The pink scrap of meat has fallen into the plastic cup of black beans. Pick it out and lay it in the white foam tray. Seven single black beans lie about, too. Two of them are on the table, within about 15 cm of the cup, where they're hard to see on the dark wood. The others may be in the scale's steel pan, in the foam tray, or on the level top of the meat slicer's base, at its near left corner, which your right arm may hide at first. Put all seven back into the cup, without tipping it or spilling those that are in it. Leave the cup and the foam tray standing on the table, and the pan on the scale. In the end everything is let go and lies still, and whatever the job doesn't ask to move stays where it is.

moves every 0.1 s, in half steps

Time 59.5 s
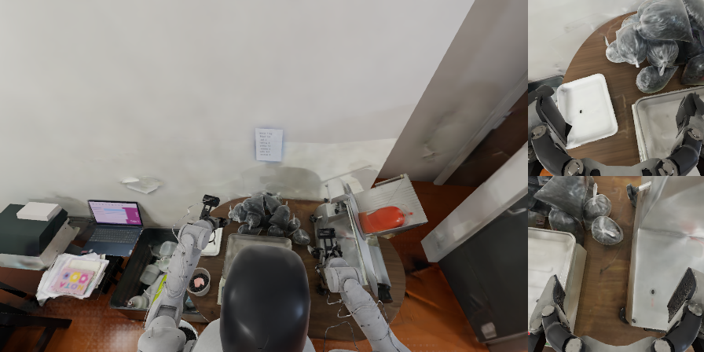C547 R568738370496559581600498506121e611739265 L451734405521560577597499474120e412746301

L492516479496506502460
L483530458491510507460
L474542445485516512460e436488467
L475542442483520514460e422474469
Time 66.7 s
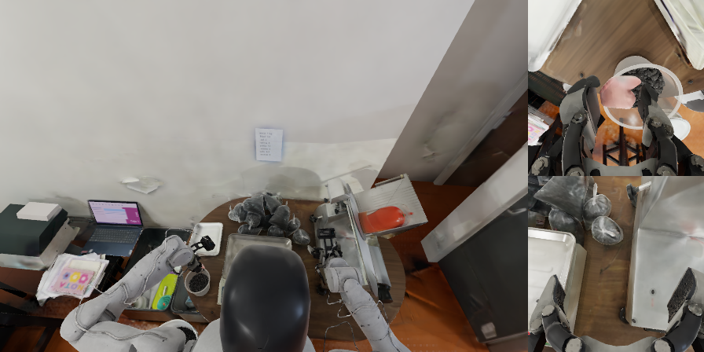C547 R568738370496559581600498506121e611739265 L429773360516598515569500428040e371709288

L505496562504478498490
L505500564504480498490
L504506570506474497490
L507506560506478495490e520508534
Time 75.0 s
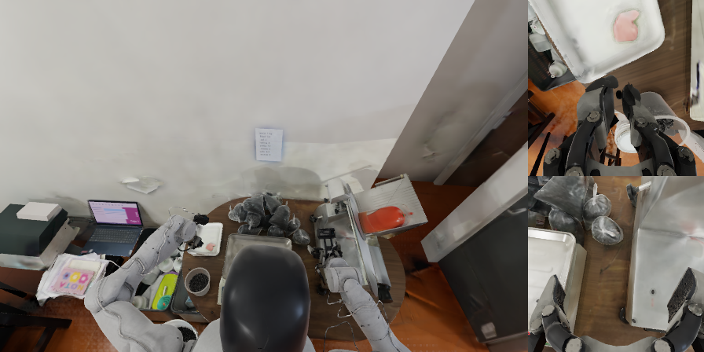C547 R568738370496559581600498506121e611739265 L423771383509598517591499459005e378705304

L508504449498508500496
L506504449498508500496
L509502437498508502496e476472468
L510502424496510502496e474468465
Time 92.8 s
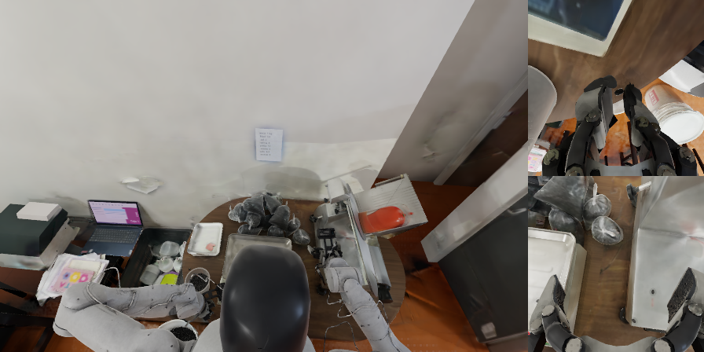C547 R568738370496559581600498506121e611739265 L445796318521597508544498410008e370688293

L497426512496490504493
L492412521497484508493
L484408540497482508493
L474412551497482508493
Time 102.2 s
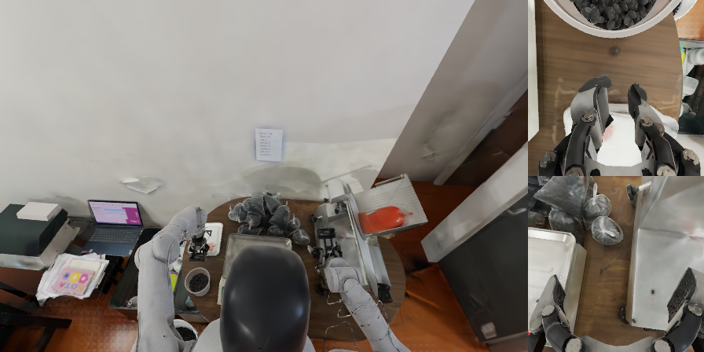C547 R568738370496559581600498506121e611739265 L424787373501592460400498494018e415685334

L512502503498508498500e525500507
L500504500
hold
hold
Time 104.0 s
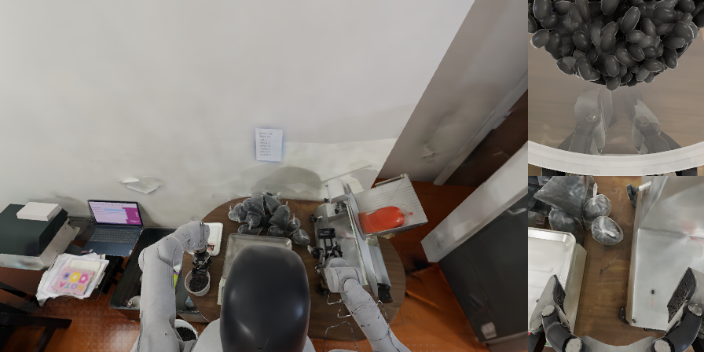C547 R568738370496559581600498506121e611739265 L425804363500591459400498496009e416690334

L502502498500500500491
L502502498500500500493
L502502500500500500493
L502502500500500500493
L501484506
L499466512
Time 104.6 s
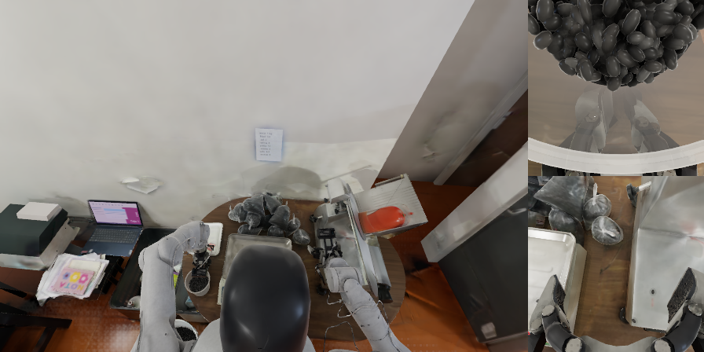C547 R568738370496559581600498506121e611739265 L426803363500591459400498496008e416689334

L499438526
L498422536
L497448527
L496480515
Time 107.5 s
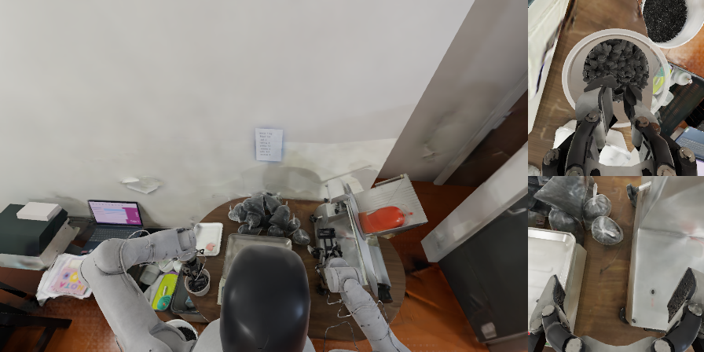C547 R568738370496559581600498506121e611739265 L425780346508596475407498462008e392662315

L501516492
L501518492
L503518494
L503516494
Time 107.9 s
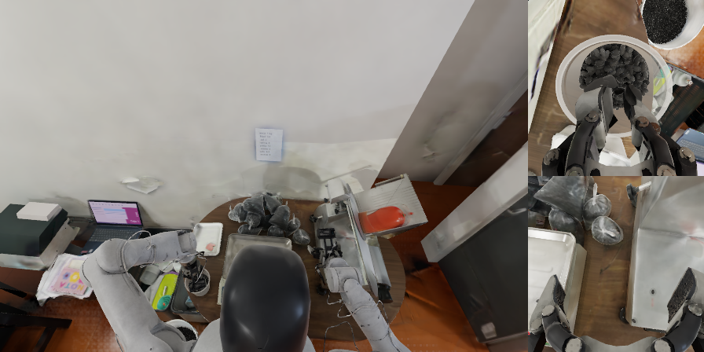C547 R568738370496559581600498506121e611739265 L425783345508596474407498462008e392663316

L502516496
L502514496
L502508498
L504502500
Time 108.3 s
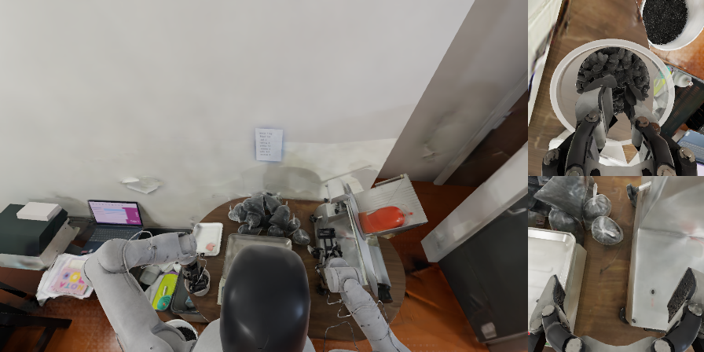C547 R568738370496559581600498506121e611739265 L425785344508596474407498462008e392664317

hold
hold
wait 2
L500500500500500500514
L500500500500500500512
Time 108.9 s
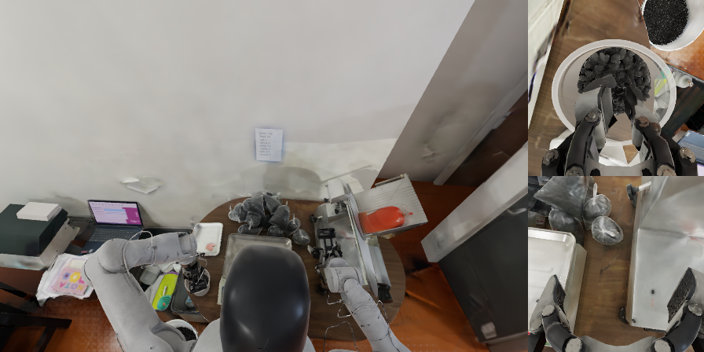C547 R568738370496559581600498506121e611739265 L426785344509596474408498462013e392664317

L500500500500500500509
hold
hold
hold
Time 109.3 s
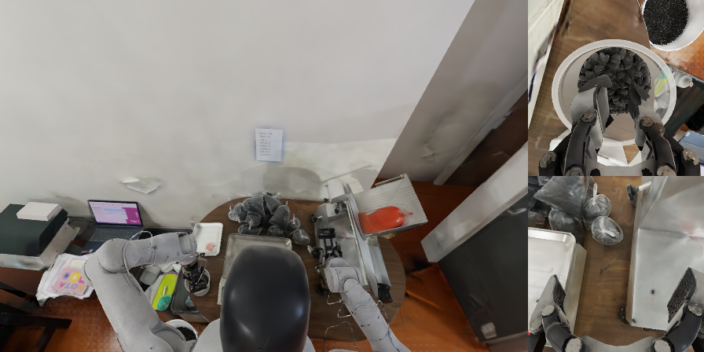C547 R568738370496559581600498506121e611739265 L426785344509596474408498462018e392664316

hold
R500500500500500500460 L496470500
R500500500500500500460 L490442503
R500500500500500500460 L493454507
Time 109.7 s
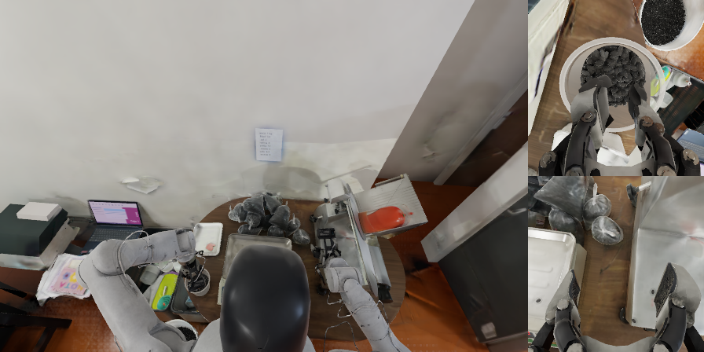C547 R568738370496559581600498506085e611739265 L425779345509596474408498462018e391661314

R500500500500500500460e520474498 L485454508
R500500500500500500460e526470497 L474442505
R504498500500500498460 L471436513
R500500500500500500470 L467438514
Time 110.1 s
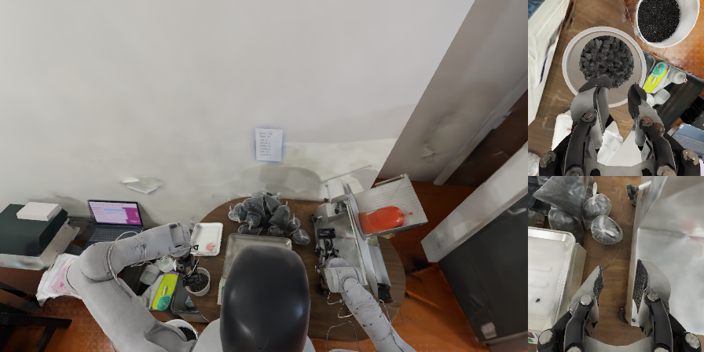C547 R568738370496559581600498506030e614736265 L421769345509596473407498462018e390655309

R500500500500500500484 L461438514
R500500500500500500494e518476498 L460440517
Re520472498 L456442517
L454442517
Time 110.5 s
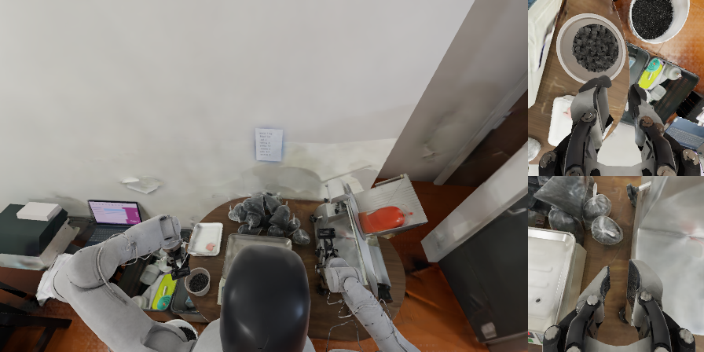C547 R568738370496559581600498507019e616734265 L413757348509596473407498462018e389650303

L454444517
L452446518
L448446518
L450448518504498502500
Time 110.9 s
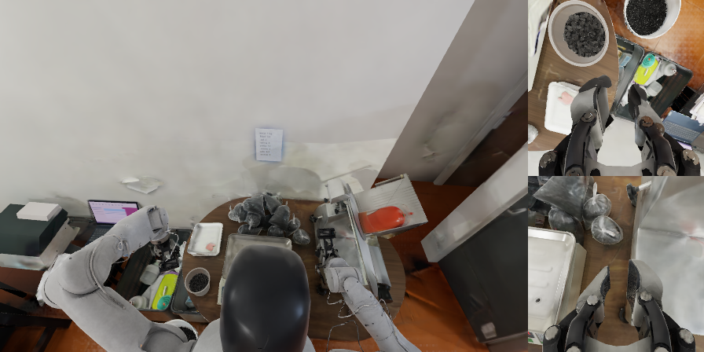C547 R568738370496559581600498507019e616733265 L403746351509596474407498462018e388647299

Re510484499 L452452518
Re512484499 L457458513
L463464512e516482498
L471470509e520480502
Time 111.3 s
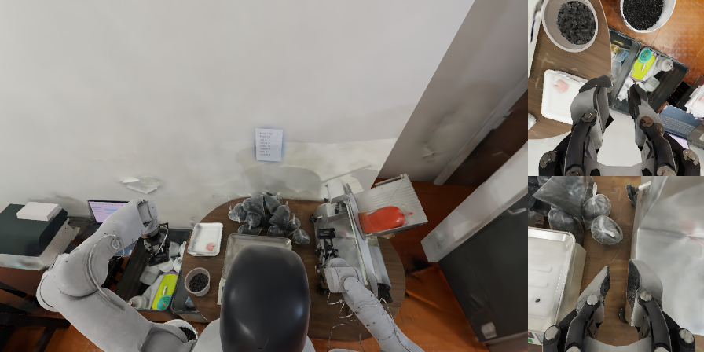C547 R568738370496559581600498506019e617731265 L396739353509596475408499462018e389644298

L480482504
L484488504
L484486504
L484486504e517488504
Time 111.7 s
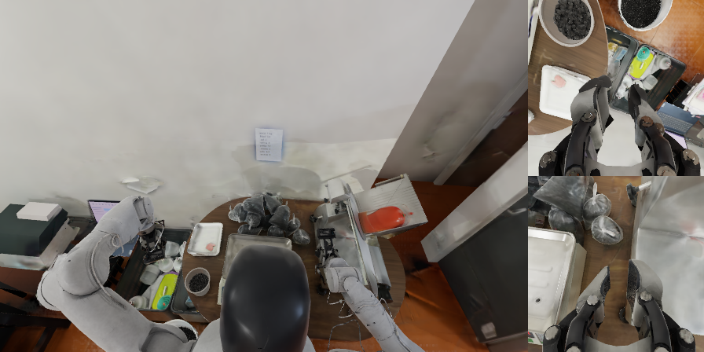C547 R568738370496559581600498506019e617731265 L393736354509596475408499462018e391643298

L486488502e519486506
L484490504
L486490504
L488490501
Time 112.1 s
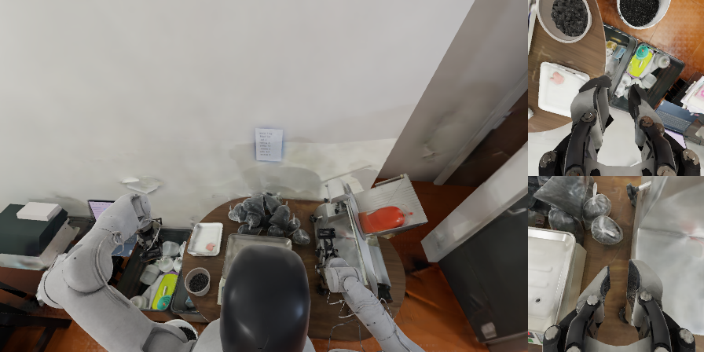C547 R568738370496559581600498506019e617731265 L391734355509597476408499462018e393641299

L490492501e515490504
L492496501e517490504
Re506492499 L494498499
Re506492499 L498502496
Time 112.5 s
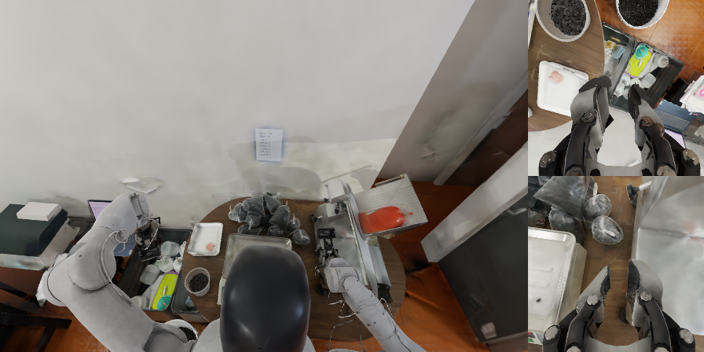C547 R568738370496559581600498506019e618730265 L389733355509597475408498462018e395640299

hold
hold
hold
R498472500
R494444499
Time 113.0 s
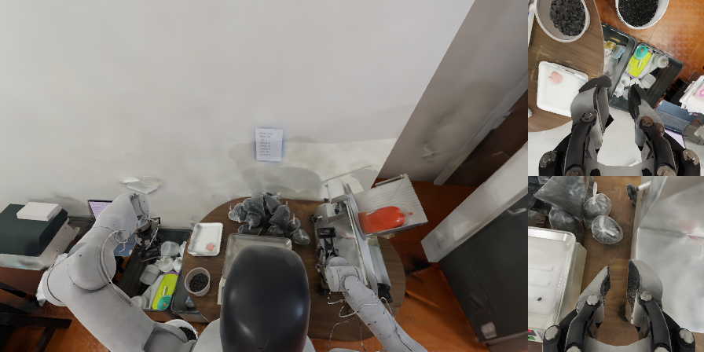C547 R568735370496560580600498506019e618729267 L389733355509597475408498462018e395640299

R486416498
R475408495
R461404492e508444568
R450406488e514416567
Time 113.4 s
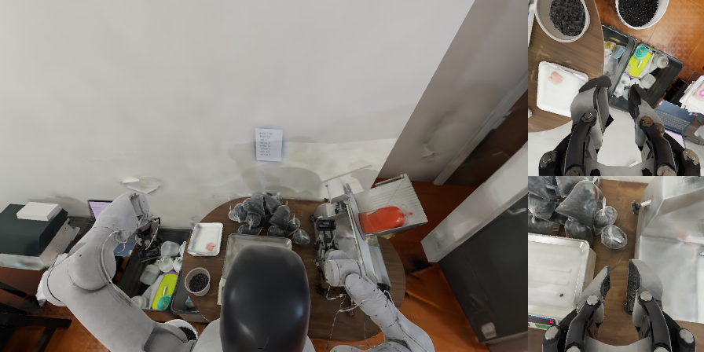C547 R563721369496560580600499506019e618723277 L389733355509596475408498462018e395640299

R446418482
R446428482
R469458489
R494480499
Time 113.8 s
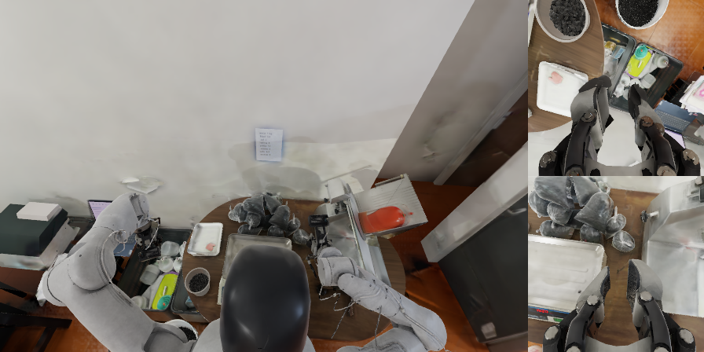C547 R553708365496559581600498507019e621705287 L389733355509596475408498462018e395640299

hold
hold
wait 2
R498504500498498500500e500500500
R490514503495494494500e497500506
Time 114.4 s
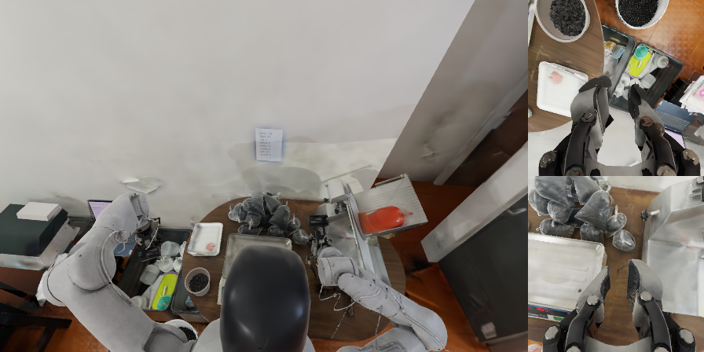C547 R553709365495560580600497508019e621704287 L389733355509596475408498462018e395640299

R481526510493486489500e492498515
R467540512488478483500e489498523
R457550513484470480500e483496530
R447560512481464478500e480492536
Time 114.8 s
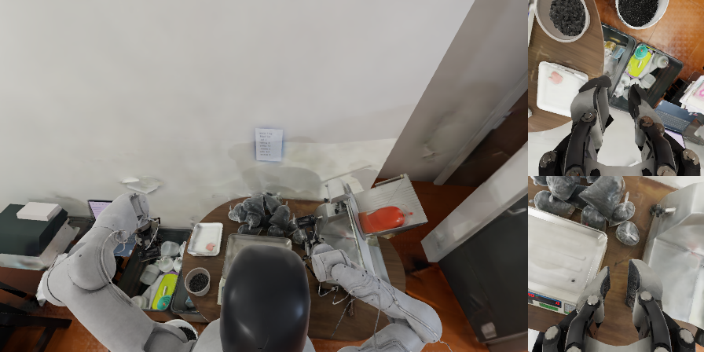C547 R546718367490568573596486526019e618704292 L389733355509596475408498462018e395640299

R441570511479460476500e476488539
R436578505477454472500e473486543
R436584499477450472500e471484544
R437588493475448473500e469480544
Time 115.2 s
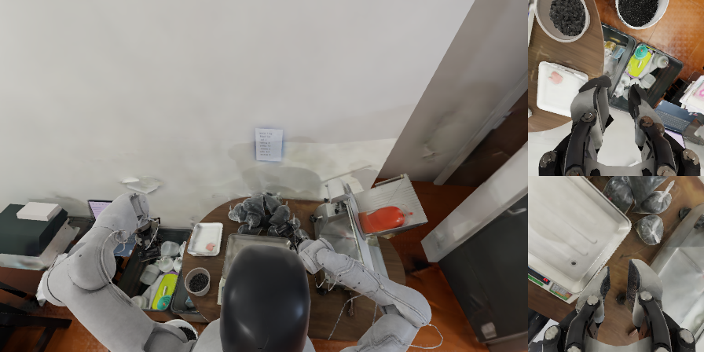C547 R534734367482582555577476560019e613701300 L389733355509596475408498462018e395640299

R444592486473446475500e467476542
R452590481475446477500e466474540
R463590476475450477500e466472538
R473584471473452479500e464470536
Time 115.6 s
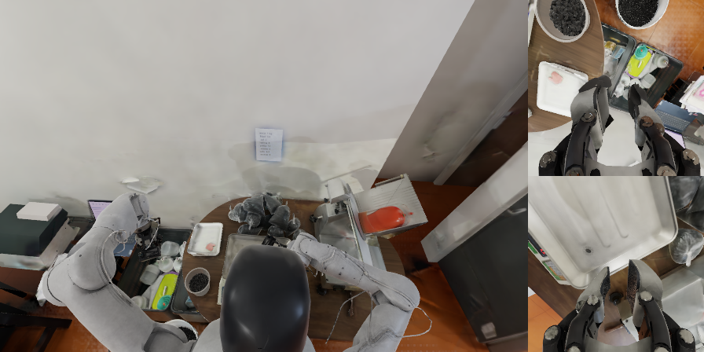C547 R525753362480593530544481588019e606696307 L389733355509596475408498462018e395640299

R482576470474456483500e465470532
R495566472476464485500e469472528
R503556473478468486500e470472523
R508544479483474488500e474476519
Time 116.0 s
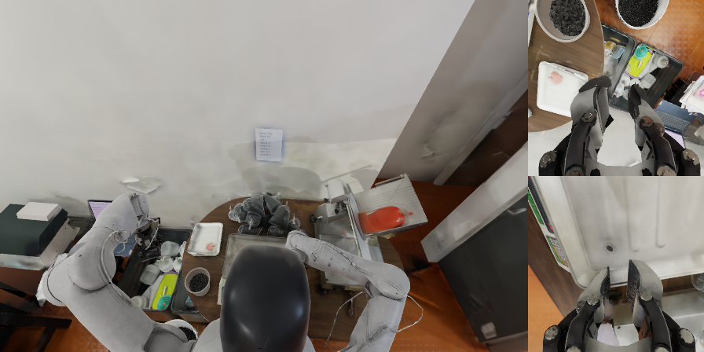C547 R524764356484598511519493598019e601691312 L389733355509596475408498462018e395640299

R510534485485480490500e477480515
R507524487489486493500e483484510
R504512496494492497500e491490505
R502504498e496496502
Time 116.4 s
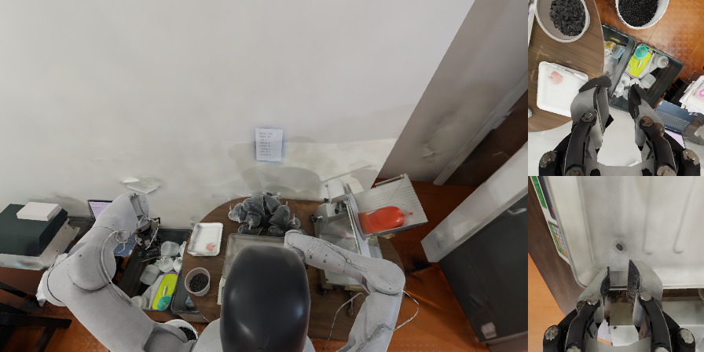C547 R526769354489599501509500600019e598688314 L389733355509596475408498462018e395640299

hold
hold
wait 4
R488514501
R478528502
